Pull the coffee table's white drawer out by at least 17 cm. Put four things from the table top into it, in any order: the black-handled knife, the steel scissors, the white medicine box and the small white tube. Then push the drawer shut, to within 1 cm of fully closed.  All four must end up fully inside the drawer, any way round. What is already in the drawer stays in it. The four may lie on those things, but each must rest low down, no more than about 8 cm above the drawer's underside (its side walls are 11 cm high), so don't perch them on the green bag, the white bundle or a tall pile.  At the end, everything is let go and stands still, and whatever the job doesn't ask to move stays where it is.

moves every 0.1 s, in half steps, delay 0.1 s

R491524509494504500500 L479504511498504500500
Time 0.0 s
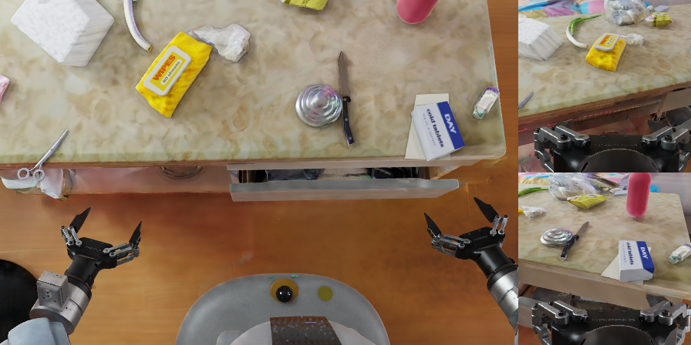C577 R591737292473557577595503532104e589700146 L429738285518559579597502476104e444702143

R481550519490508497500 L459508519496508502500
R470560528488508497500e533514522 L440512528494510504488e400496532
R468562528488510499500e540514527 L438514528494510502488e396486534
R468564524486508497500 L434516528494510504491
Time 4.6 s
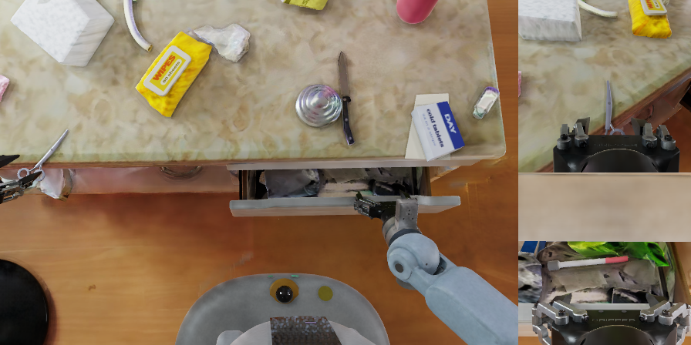C577 R573804308497581558600501504104e632706203 L378749311539573556583499444061e383678187

R499508416
R499510412
R500510410e509474454
R499510412e507476454
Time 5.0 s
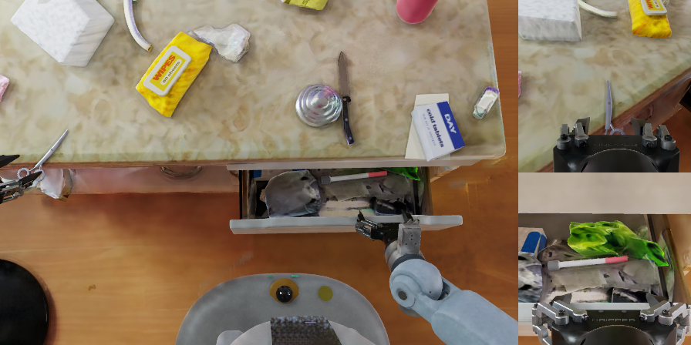C577 R574804293497581559600500504104e636700196 L378749311539573556583499444061e383678187

R500510410
R502510410
R501510422
R500510428
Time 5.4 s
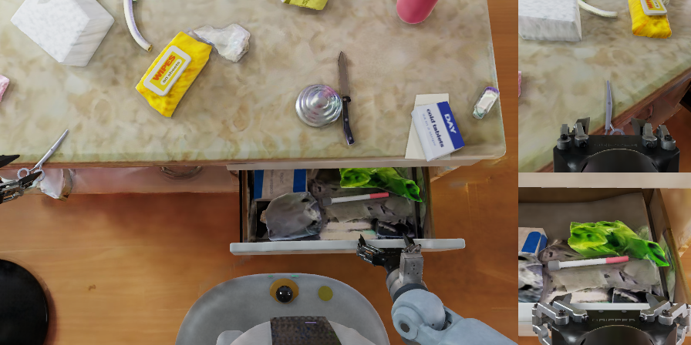C577 R574804281497581558600501504104e637695190 L378749311539573556583499444061e383678187

R500508428
R500506438
R499506450e497488478
R499488480e501488486
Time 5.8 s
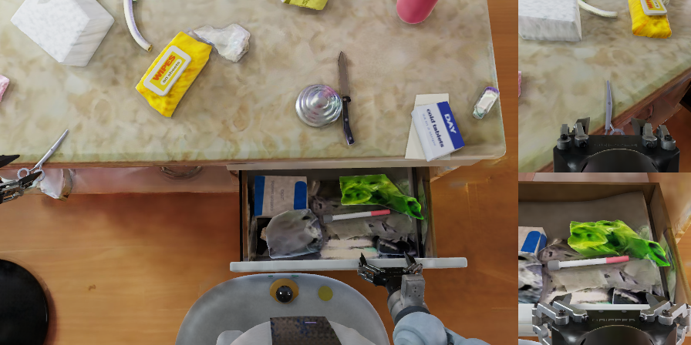C577 R574805269497582558600501504104e639690187 L378749311539573556583499444061e383678187

R500468502
R499434520
R496412526
R493440516
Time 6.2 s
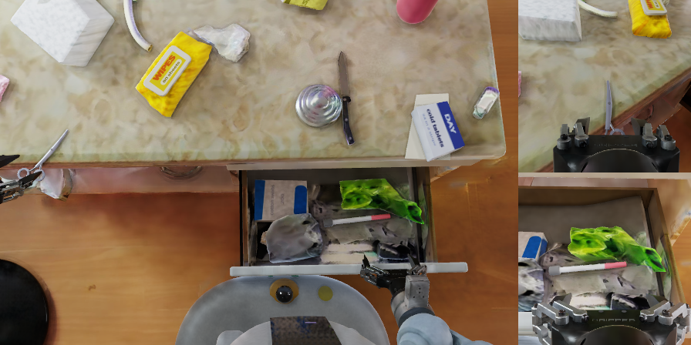C577 R575794271498583556600500504104e641686186 L378749311539573556583499444061e383678187

R494476508
hold
hold
hold
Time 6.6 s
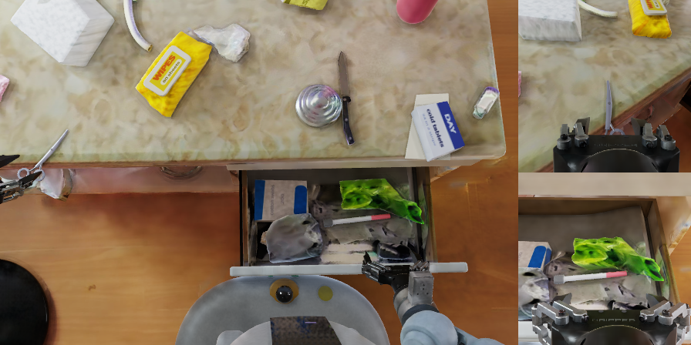C577 R574792272497582557600501504104e643684187 L378749311539573556583499444061e383678188

L507514512
L515528523
L516536525
L515536521
L509528515
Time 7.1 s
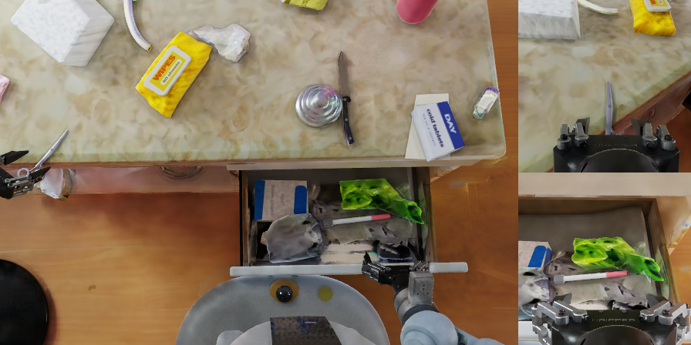C577 R574792272497582557600501504104e643684187 L381755315539573556583499444061e382679191

L507522510
L502512508502500500460
L500506502500500500460
L498502500500498500460
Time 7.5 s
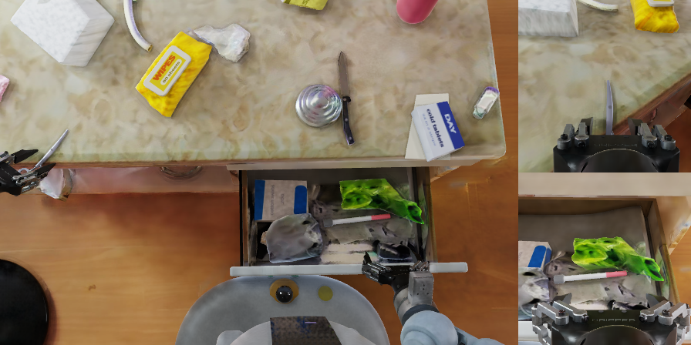C577 R574791272497582557600501504104e643684187 L382758317539573556583499444043e382680192

L500500500500498500466
L500500500500500500466
L502500500500500500466
L500486498
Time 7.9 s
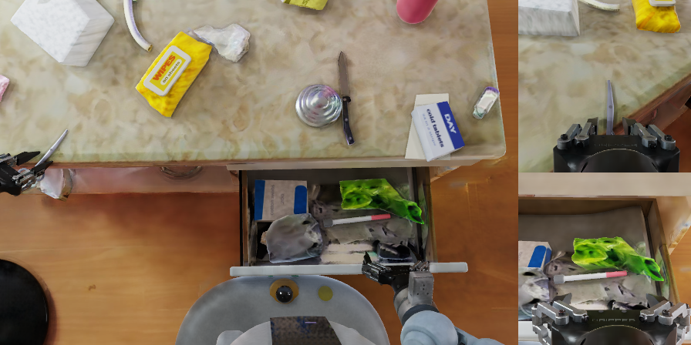C577 R574791272497582557600501504104e643684187 L382758317539573556583499444035e382680192

L500472496
L502448494
L502434492
L502454496
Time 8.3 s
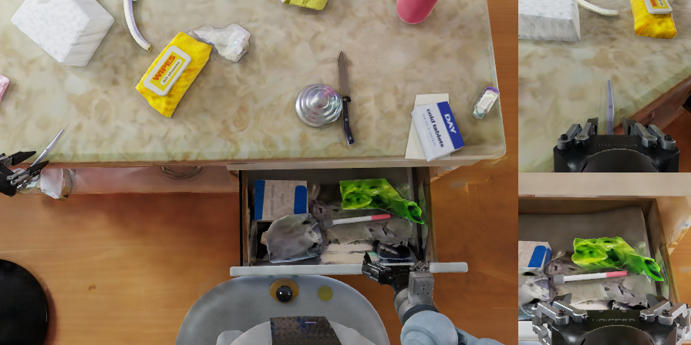C577 R574791272497582557600501504104e643684187 L381750315539573556583499445035e382678190

L502484500
hold
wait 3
L527502488498502502490
L554504475
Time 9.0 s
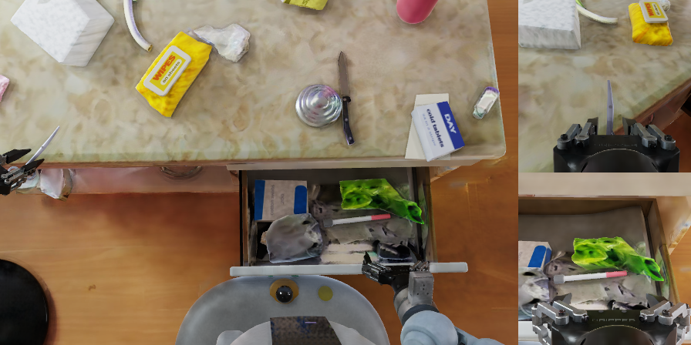C577 R574791272497582557600501504104e643684187 L382748315538573556583499444035e382678188

L570502470498504502490
L572502468
L572498470498504504490
L551500479e507494476
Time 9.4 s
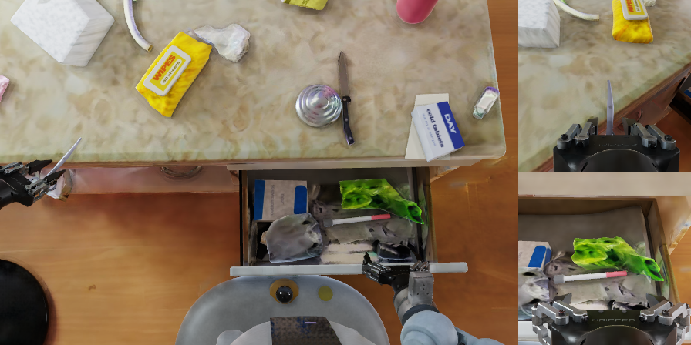C577 R574791272497582557600501504104e643684187 L396750308538576553582499443035e386680181

L551496481
L558502474498502502490
L572504466496504502490
L549498481e501486484
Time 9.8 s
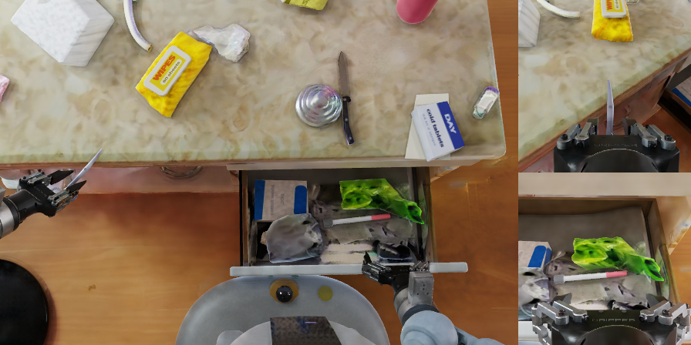C577 R574791272497582557600501504104e643684187 L407750303538577551581499442035e388680176

L549500481500504502490e499480484
L558504474498504504490
L574504467496504502490
L552500477
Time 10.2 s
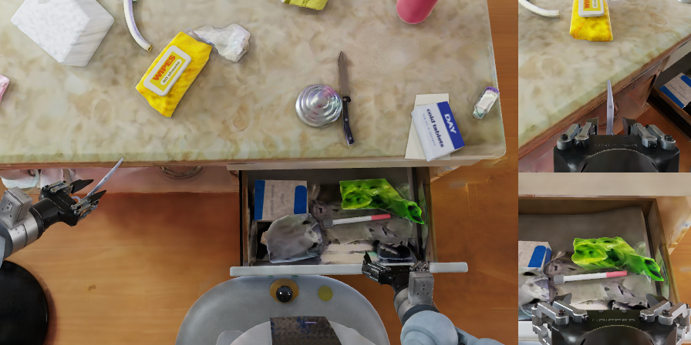C577 R574791272497582557600501504104e643684187 L416750299537578550580500441035e389678173

L551506481498502502490e494478494
L559512480498502504490e490472499
L578516471496506504490
L555510479
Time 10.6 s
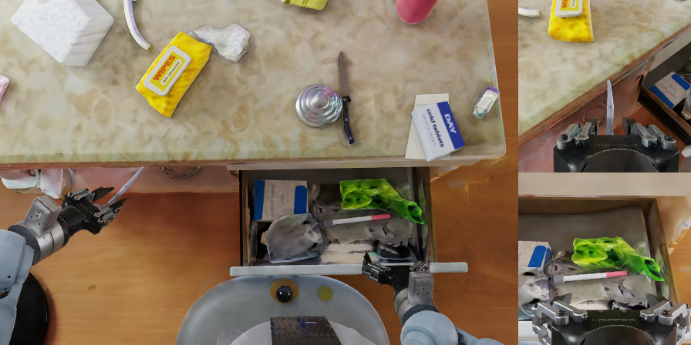C577 R574791272497582557600501504104e643684187 L427752295536580548580500440035e388675171

L555514489
L558522496500500502490e480480525
L577526491500502502490e474472534
L553520489
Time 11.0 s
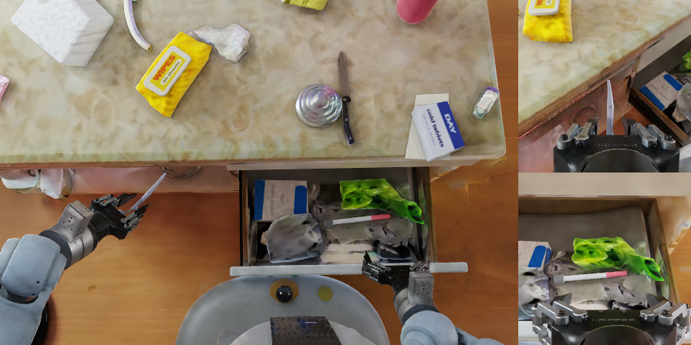C577 R574791272497582557600501504104e643684187 L438756293535580548580501440035e387674173

L555524491500502502490
L556528505e472486558
L574534503500504502490e467482578
L546526501
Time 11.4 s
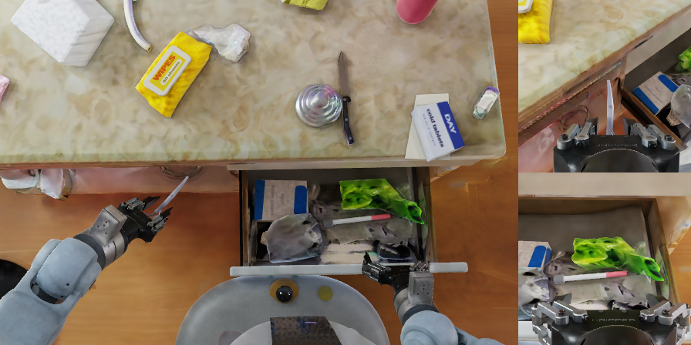C577 R574791272497582557600501504104e643684187 L451763293533581548579503439035e383673182

L550524501502502502490
L556530505e501542542
L572534502502502502490e512562541
L548522505
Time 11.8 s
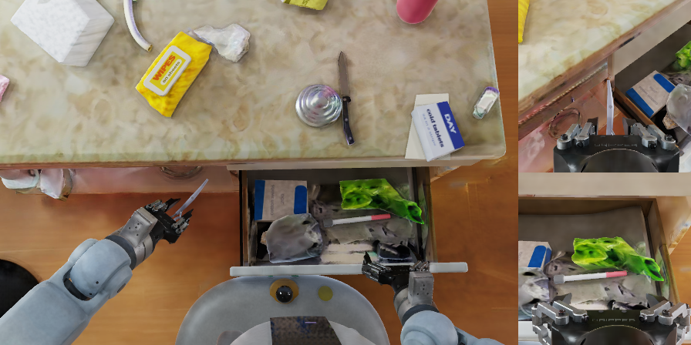C577 R574791272497582557600501504104e643684187 L461769293531582548579506438035e382679191

L552522507
L553530511502498504490e520558535
L566538508e514550561
L546526505
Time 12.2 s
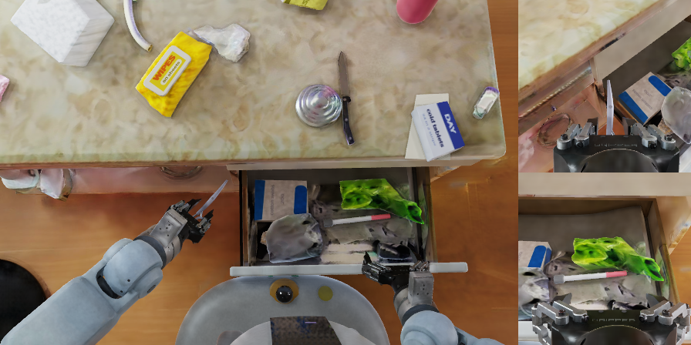C577 R574791272497582557600501504104e643684187 L472775294530582549579507439035e386690197

L546526505502502504490
L552534509e516538561
L568538506500502502490
L542526507
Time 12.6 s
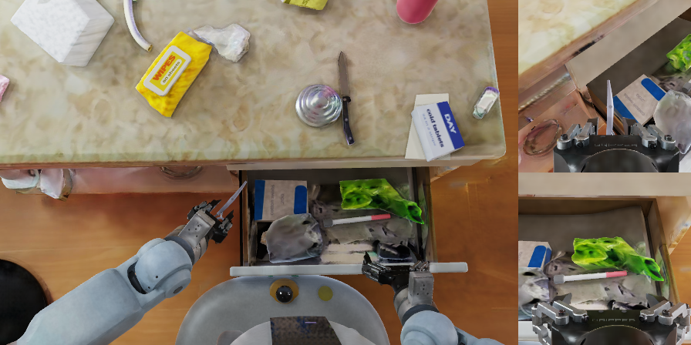C577 R574791272497582557600501504104e643684187 L483781295529582549578510439035e389697207

L544528505502500504490e521530545
L550534509e529536556
L568538504500502504490
L544528507
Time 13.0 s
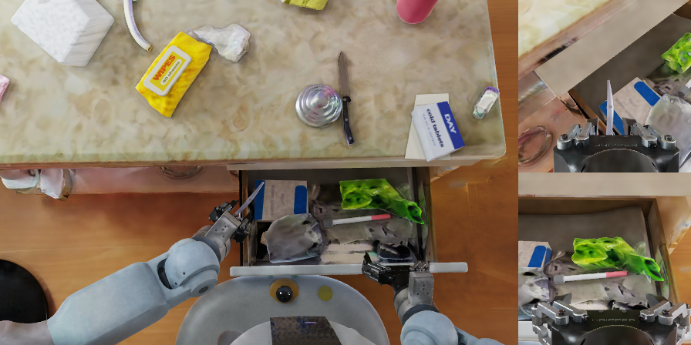C577 R574791272497582557600501504104e643684187 L491786295527583550578511439035e394704215

L544528507
L548536509502500504490e542536539
L562540504e551542543
L542528505502500504490
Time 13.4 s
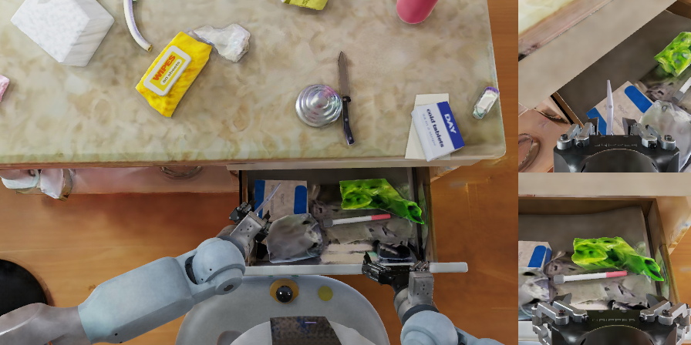C577 R574791272497582557600501504104e643684187 L504793296526583550578513438035e403712223

L542530509
L551536511502500504490e549528543
L562542510502500506490e557528554
L539528510
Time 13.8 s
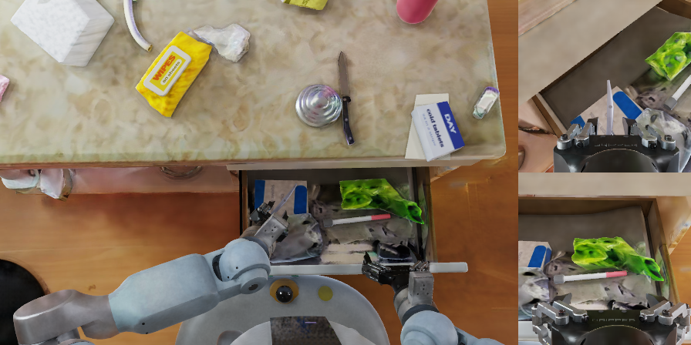C577 R574791272497582557600501504104e643684187 L512798297524583550578515439035e411718228

L537528516
L542536529504502502490e545512547
L552538533e552510559
L541538543508504502490
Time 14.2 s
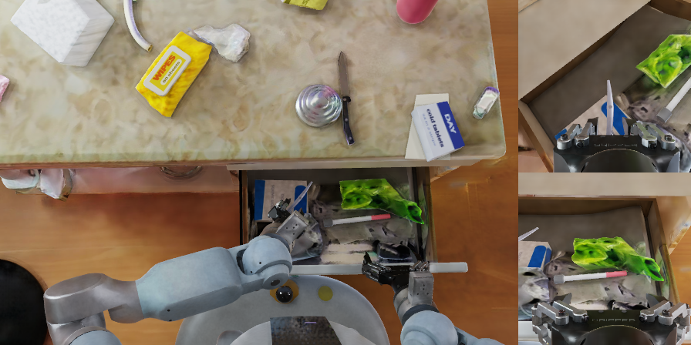C577 R574791272497582557600501504104e643684187 L522804300524583551577516438035e421721236

L539536552510504501490
L527532542508504498490
L525530548508502498490e529492546
L525532556510504499490e535492550
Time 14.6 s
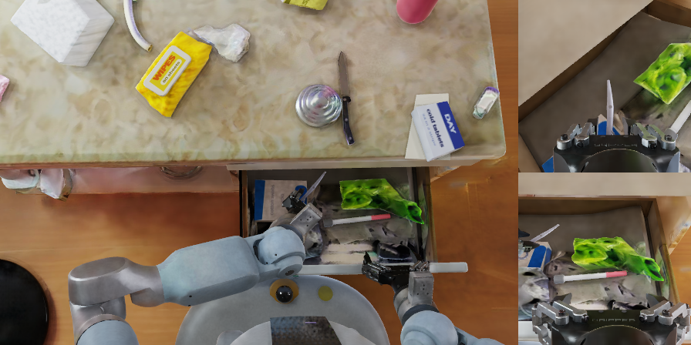C577 R574791272497582557600501504104e643684187 L531811308526579555575519437035e429722243

L523524556510504499490
L517528553508504498490
L527532556508504498490
L521526555508502500490
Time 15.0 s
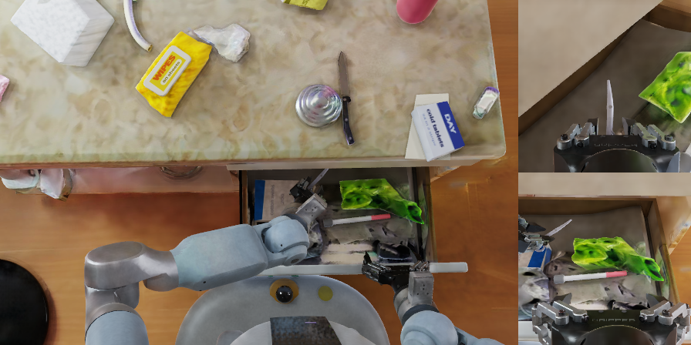C577 R574791272497582557600501504104e643684187 L538817320531575559573521435035e436722251

L521528553510502499490
L524530560510504499490
L519528551508504500490
L515530555510504499490
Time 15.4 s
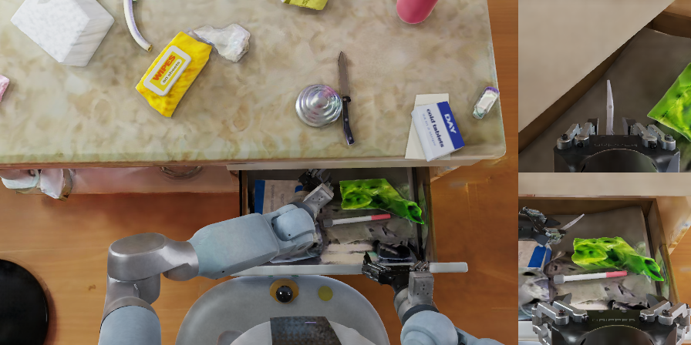C577 R574791272497582557600501504104e643684187 L543821328533571562572523435035e445722254

L517540555510504497490
L504532538506502500490
L485530521
L479536511
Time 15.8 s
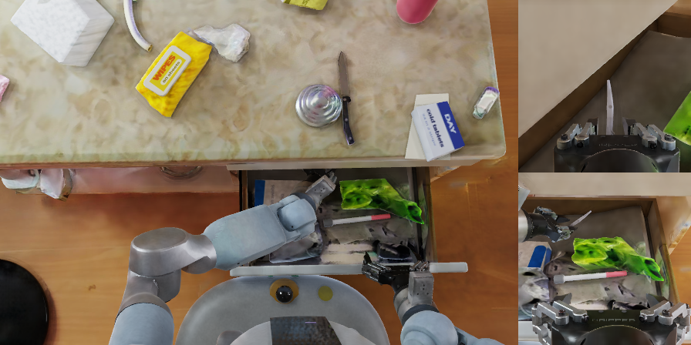C577 R574791272497582557600501504104e643684187 L546827336536567565571525434035e453723256

L486538503e521512485
L492536500e523512483
L498520500500498500514
L496506504500498500512
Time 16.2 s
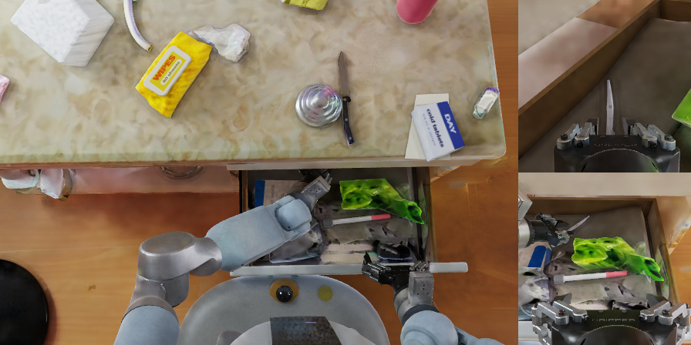C577 R574791272497582557600501504104e643684187 L545833337536567565571525434035e457724254

L496500504500500500511
hold
L498500502
hold
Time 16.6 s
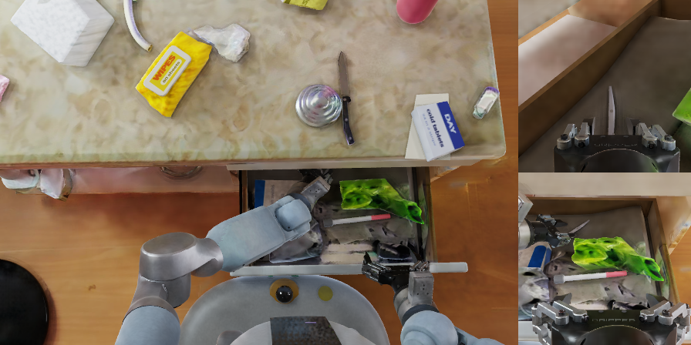C577 R574791272497582557600501504104e643684187 L544833337536567565571525434046e455724253

hold
L497482492
L493466482
L496442466
L501424454
L508448466
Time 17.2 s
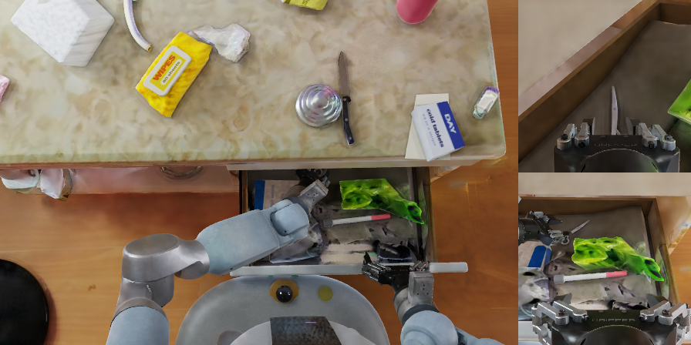C577 R574791272497582557600501504104e643684187 L541824332535567565571527435046e448724253

L513478483e487504487
L504498494e501506490
L500502496
hold
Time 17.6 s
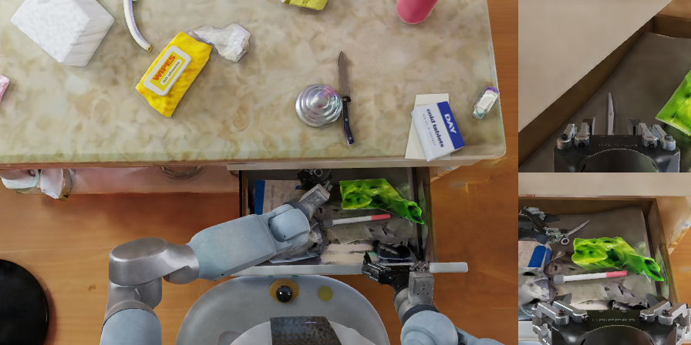C577 R574791272497582557600501504104e643683188 L542821330536567565571526434046e443724251

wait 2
R505484518500500500495 L485494479
R508466537500500500495 L470486460
R511450557502500500489 L459476451498498500505
R510446559502500500491 L461466451496498498505
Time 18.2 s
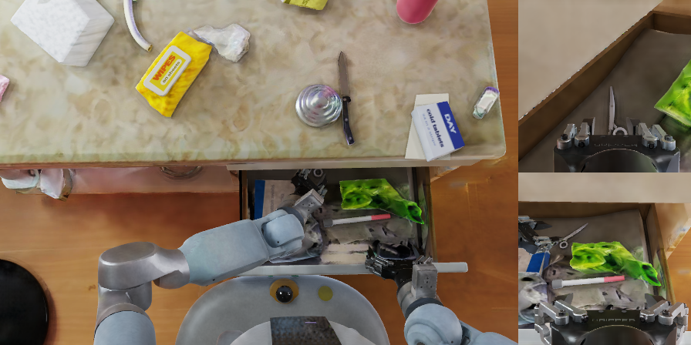C577 R575788276497583556600501504099e644682190 L537820326535567565571526435047e438723249

R512446559502500500494 L463460456494498498500
R512436569502498500490 L449448453492498498508
R515426581502498500492e510488525 L441436446492498496508e413474457
R518416591504500498487e508492525 L431432446492498496512e409468450
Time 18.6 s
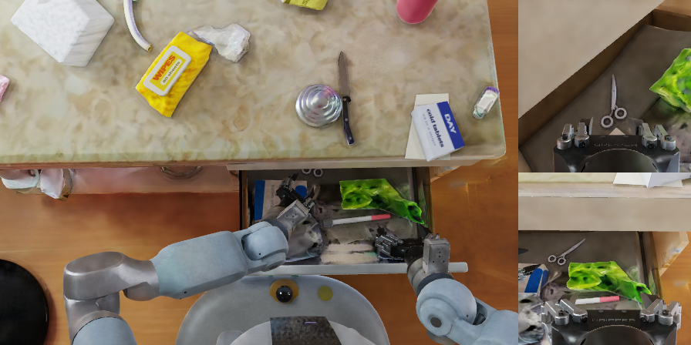C577 R579775289497583555600501505086e647678196 L524811315535571562573522435056e422719242

R519418589504500500491 L431434446490496495508
R509428581504498500485 L438442460492496496512
R502440570504498500489 L446450473494498496509
R494448562504500500493 L447458475494498498506
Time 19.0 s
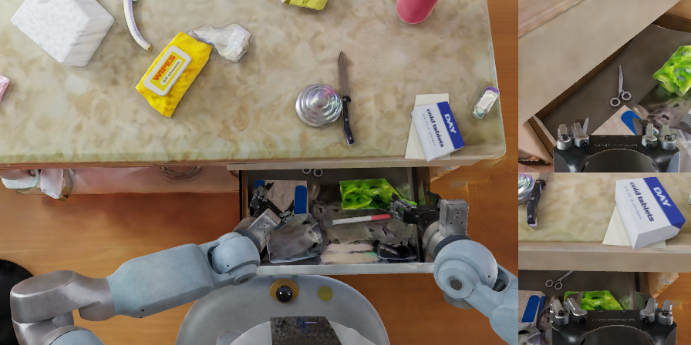C577 R581763303497583556600500505073e648678202 L512801307535573559574517435067e407712235

R484454563504500500488 L443460480494498498509
R470458562502500500490e486542557 L443460482492498498507
R464462560502500500493e486538569 L439462486494498498505
R456468557502498500490 L440460490496498498508
